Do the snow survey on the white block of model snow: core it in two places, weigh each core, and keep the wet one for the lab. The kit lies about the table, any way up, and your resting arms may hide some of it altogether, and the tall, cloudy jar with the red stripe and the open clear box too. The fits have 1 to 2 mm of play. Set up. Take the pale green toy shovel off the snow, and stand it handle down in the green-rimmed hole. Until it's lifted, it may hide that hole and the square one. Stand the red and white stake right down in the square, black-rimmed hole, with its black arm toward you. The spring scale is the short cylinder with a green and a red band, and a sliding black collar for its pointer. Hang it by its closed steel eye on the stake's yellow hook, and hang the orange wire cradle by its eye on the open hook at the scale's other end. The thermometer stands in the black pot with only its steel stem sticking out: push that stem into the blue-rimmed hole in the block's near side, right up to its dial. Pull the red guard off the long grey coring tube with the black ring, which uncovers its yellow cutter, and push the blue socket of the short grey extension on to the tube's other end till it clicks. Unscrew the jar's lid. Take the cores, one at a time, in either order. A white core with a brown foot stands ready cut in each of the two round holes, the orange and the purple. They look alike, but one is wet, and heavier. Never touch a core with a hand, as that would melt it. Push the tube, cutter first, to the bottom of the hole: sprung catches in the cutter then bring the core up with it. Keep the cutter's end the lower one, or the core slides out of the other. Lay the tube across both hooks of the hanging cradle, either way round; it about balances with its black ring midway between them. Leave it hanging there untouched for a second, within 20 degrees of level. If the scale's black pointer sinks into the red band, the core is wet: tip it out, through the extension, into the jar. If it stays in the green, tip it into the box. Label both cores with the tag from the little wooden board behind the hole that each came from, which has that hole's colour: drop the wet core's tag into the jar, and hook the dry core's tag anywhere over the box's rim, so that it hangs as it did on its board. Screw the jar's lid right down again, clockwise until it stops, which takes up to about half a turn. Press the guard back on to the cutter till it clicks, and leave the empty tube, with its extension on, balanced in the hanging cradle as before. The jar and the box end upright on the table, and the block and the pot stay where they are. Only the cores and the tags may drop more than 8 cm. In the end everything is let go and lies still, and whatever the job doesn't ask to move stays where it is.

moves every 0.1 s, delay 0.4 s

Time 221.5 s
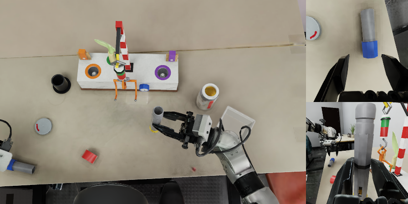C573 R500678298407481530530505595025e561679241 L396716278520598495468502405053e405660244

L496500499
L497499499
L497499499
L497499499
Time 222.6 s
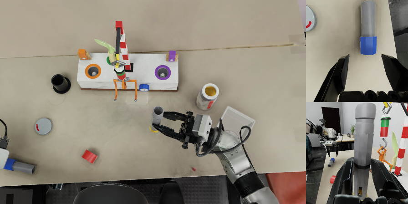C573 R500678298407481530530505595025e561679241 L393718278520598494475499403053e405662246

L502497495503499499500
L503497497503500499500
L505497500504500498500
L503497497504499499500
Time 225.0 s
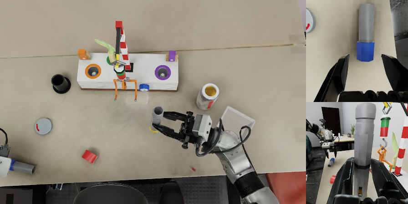C573 R500678298407481530530505595025e561679241 L395722276522597505479510403053e405658241

L501509500
L502506499
L499502499500500500460
L500501499500500500460
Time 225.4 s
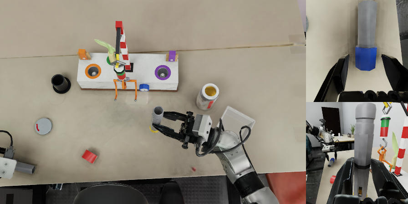C573 R500678298407481530530505595025e561679241 L396726276522597505478510403053e405660241

L500501499500500500460
L501501500499501500468
L501501500499501500468
L501501499499501500468
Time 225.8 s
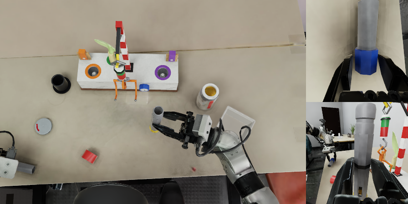C573 R500678298407481530530505595025e561679241 L396728276522597506479510403032e405661241

L501490498
L501479498
L502470500
L504469502
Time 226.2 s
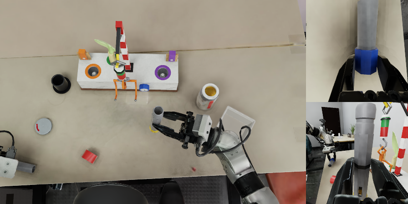C573 R500678298407481530530505595025e561679241 L396728276522597506479511403032e405660241

L504480502
L504491502
L503499501
L502500501
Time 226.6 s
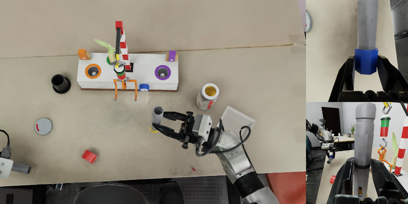C573 R500678298407481530530505595025e561679241 L395721275521598505478509403032e405656240

L502500501
hold
hold
hold
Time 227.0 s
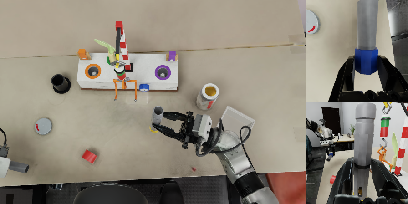C573 R500678298407481530530505595025e561679241 L396717275522597505478510403032e405653240

R496501496501502501490 L514494508501498495490
R491502493501504502490 L525488515502497491490
R487503490503505503490 L534483521503495488490
R489502492503503502490 L525487516503496491490
R489502491503503502490 L525486516502496490490
R487503489503504502490 L526483518502496489490
R484504487503505503490 L532478523503495487490
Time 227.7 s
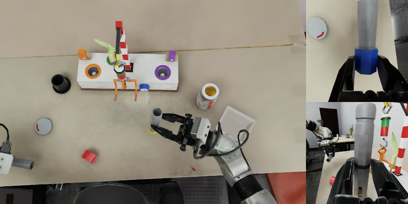C573 R498679296408479534534505594025e560681239 L402714279530595507482513402032e405652240

R487502490503504502490 L525485516501496490490
R492501493 L525483516501496490490
R496501496 L526480518501495489490
R498501497 L531475521502494486490
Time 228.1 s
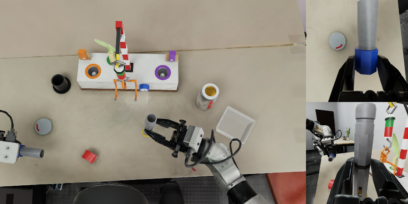C573 R495680294411476538538503592025e559683237 L410710284539592510488516402032e405651240

R498501497 L524482515501496489490
R498501497 L523480514501496489490
R498501497 L526476516501495488490
R498501497 L530471519501494486490
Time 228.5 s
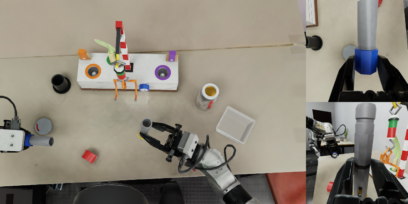C573 R493680292412475540541501591025e558685236 L418703290549586514496518402032e405651241

R498501497 L522479514500496489490
R498501497 L522478513500496489490
R498500498 L524474514500496488490
L529468517501495486490
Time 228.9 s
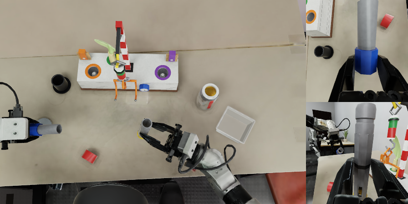C573 R493680292412475540541501591025e558685236 L426696295558579518504519402032e405652242

L521478511500497490490
L521478510500497490490
L524474512500496488490
L529467514500496485490
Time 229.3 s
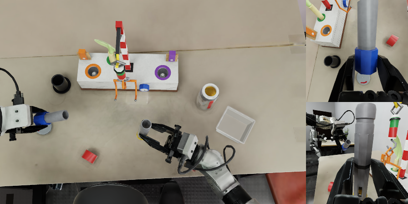C573 R493680292412474540541501591025e558685235 L433689301567571522513517402032e405653243

L530467512499496484490
L530467511499497483490
L529467510499497484490
L531467508499498484490
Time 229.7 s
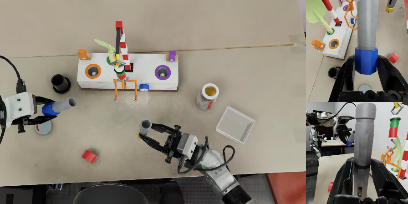C573 R492680292412474540541501591025e558685235 L441681305575561525520514403032e406654246

L532467506499499484490
L532469504499500484490
L533469501499501484490
L535469499499502484490
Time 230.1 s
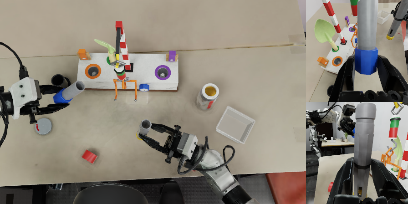C573 R492680292412474539541501591025e558685235 L451670309584547528527507404032e407656250

L534470497500503484490
L536473493501506485490
L538475489502507485490
L538477487502508485490
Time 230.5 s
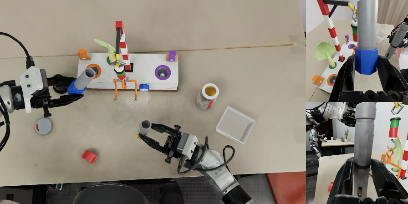C573 R492680292412474539541501591025e558685235 L461661311591531528529499404032e408657255

L538481483503510487490
L538486479505511488490
L540489476505512489490e514521516
L538494474506513490490e515523514
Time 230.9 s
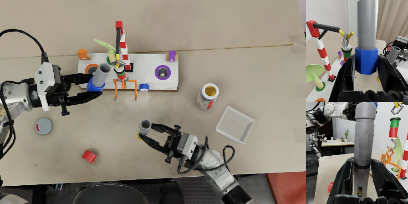C573 R492680292412474539541501591025e558685235 L473654309596515523524492403032e411660259

L536497473508513492490
L530501476509510495490
L521500482507507497490
L516501485506506498490
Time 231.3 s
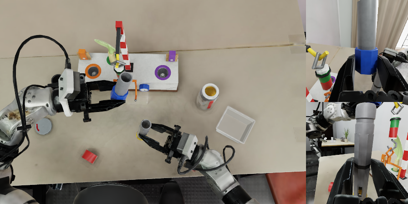C573 R492680292412474539541501591025e558685235 L486652303599501510510491401032e414666264

L515502486505506498490
L516503484505507498490
L514503486505506499490
L510500489505504499490
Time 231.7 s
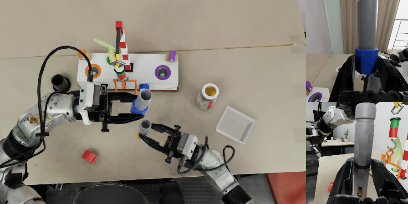C573 R492680292412474539541501591025e558685235 L496653296600495499499496400032e419672267

L507501492504503499490
L505502493504502499490
L505504494504502499490
L505504493504503499490
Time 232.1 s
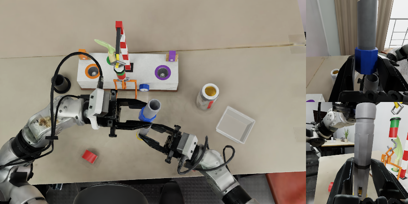C573 R492680292412474539541501591025e558685235 L500655292600494493493499400032e420674268

L505503493504503498490
L504502493504503498490
L503499494503502499490
L503496495503502499490
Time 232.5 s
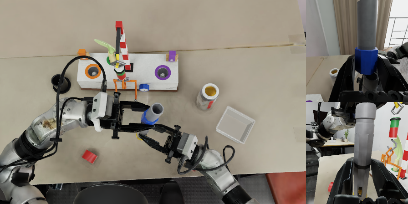C573 R492680292412474539541501591025e558685235 L501657292600494493493499400032e421675267

L503496495503502499490
L503495496503502499490
L503495496503502499490
L503495496503502499490
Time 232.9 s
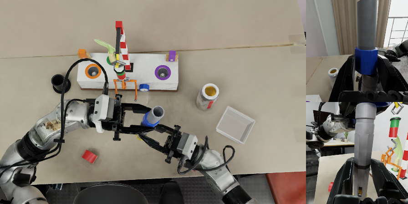C573 R492680292412474539541501591025e558685235 L501659291599494491491500400032e421677267

L502495496503501499490
L502495496503501499490
L502495496503501499490
L502495496503501499490
L502495496503501499490
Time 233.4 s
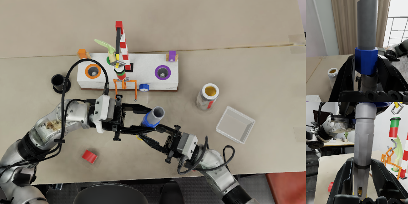C573 R492680292412474540541501591025e558685235 L501660291599494491491500400032e421677267

L502495497503501499490
L502495498
L502495498
L502496498
L502496498
L502496498
L501496498
L501496498
L501496498
L501496498
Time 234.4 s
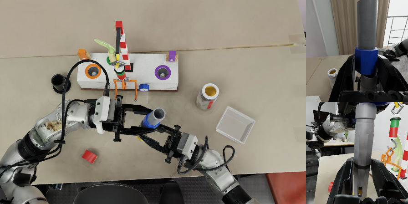C573 R492680292412474539541501591025e558685235 L501659290599494490491501400032e421677267

L500493497
L498490497502501498490
L495491496503501497490
L494494496503501497490
L496496496502501497490
L499497497
L500498498
L500498498
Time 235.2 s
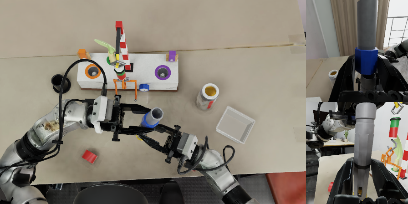C573 R492680292412474539541501591025e558685235 L500658290599492490491503400032e421677267

L500498498
L500498498
L501498498
L501498498
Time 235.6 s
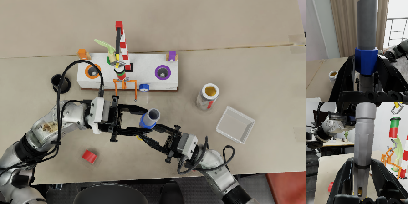C573 R492680292412474539541501591025e558685235 L499658290599491490490504401032e420677266

L501498498
L501498498
L501498498
L500498499
L500498499
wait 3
L500501500499500499490
L499503500498500497490
L499506500498500497490
L499507500
L499509501
L499512501
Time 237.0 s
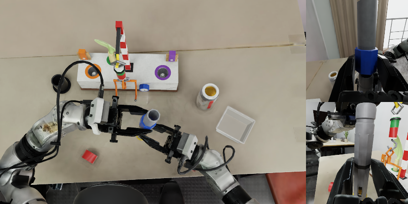C573 R492680292412474539541501591025e558685235 L499658290599489490490504401032e420678266

R501498500 L499514502499500501490
R501495500501500501490 L500514502498499502490
R501493500502500502490 L500514502498499503490
R501492501503500503490 L500515502498499503490
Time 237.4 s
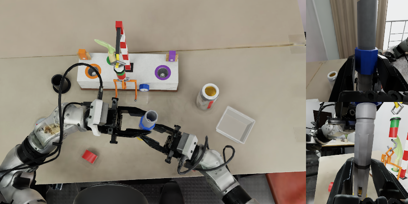C573 R492680292412474539541501591025e558685235 L499659289599487490490503401032e420680264

R501490501503500503490 L500517502498499504490
R502488501504500503490 L500520503496499505490
R502487500504500504490 L500520503496499504490
R501488500503500504490 L499519503497499504490
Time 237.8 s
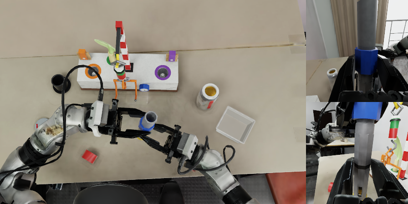C573 R492680292412474539541501591025e558685235 L499662290599488490490503401032e420681263

R502488500504500504490 L500518502496499505490
R502487500504500504490 L500517502496499505490
R502491500503500503490 L500513501496500504490
R501494500502500502490 L500509500497500503490
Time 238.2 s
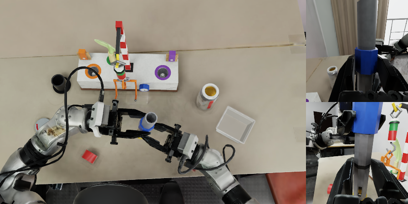C573 R492679292412473539541500591025e557685236 L499665290599489491491503400032e420682263

R501496500501500501490 L500507500497500502490
R501499500500500500490 L500504500498500501490
R500501499500500499490 L500502499498501500490
R500503499499500499490 L500499498499501499490
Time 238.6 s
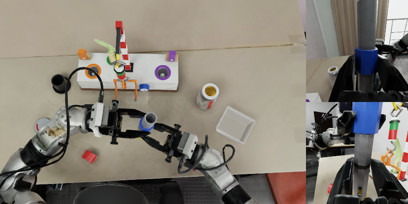C573 R492679292412473539540501592025e557686236 L498666290599488491491504400032e420682262

R499503499
R499503500
R500503500
R500502500
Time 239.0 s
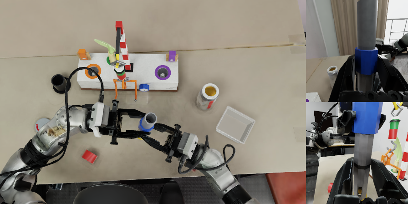C573 R493679292412473539540501592025e558685236 L499666290599488490491503401032e420682262

R500502500
R500502500
R500502500
R500502500
R500502500
R500502500
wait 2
L500499500500500500518
L500499500500500500518
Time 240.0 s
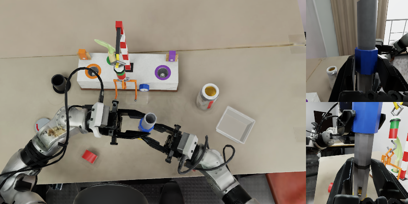C573 R492680292412474539540501592025e558685236 L498666290599488490490503400032e420682262

L500499500500500500516
R500498500
R500498500
R500498500
R500498500
R500498500
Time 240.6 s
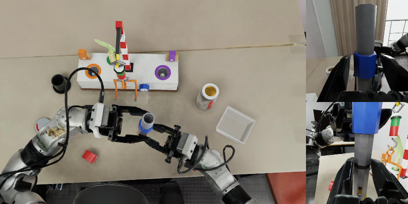C573 R492681292411475539540501592025e558685236 L499666289599488490490502401048e420682262

R500498500
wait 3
R504499515500508499490 L486503502
R508498530499516497490 L473504504
R507499526499514497490 L477502503
R509500529499516497490 L477501508501498499500
R510500532499518497490 L475503514500495499500
R507501526499515497490 L476504518500492500500
R508502525499515497490 L479505523501490500500
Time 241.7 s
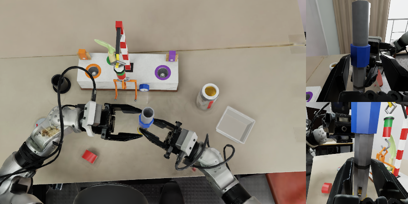C573 R493680296415476547548500588025e557686237 L493667292599489493493502400049e418682260

R508501527499516498490 L481507528501487501500
R507499526499515498490 L481510530501486502500
R509501529499518497490 L481513530501486502500
R511501532499520497490 L480515533501485502500
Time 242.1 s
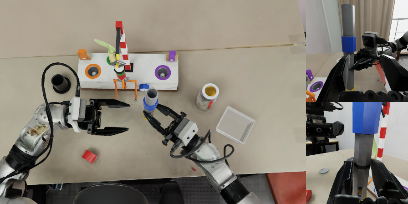C573 R496680307426479564565500576025e556687239 L485668297599488499499502400049e415681257

R508501524499515498490 L485512524501488501500
R508503522498514497490 L485515524501488501500
R508503524498516497490 L484518526501487502500
R507501524499515498490 L483519527501487502500
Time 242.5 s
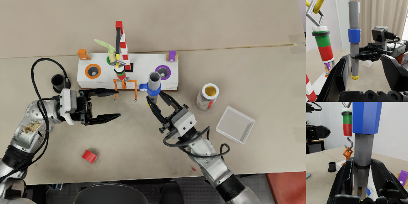C573 R498679315438481576578499563025e554688242 L479671306599490513514503401049e415681257

R508502524498515498490 L483522527500487502500
R509502524498516498490 L483525527500487502500
R508501524499516498490 L483526527500487502500
R508502525499517497490 L484525525501489503500
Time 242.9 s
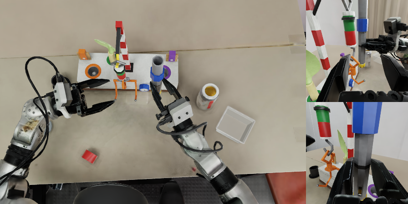C573 R501679325455483588589499546025e551690247 L473677316595491530530504405049e417683257

R508502524498516497490 L487523521501490503500
R507502521498514498490 L489521517501492503500
R506502515499511498490 L493516511501495502500
R504504510500507498490 L495512509501496502500
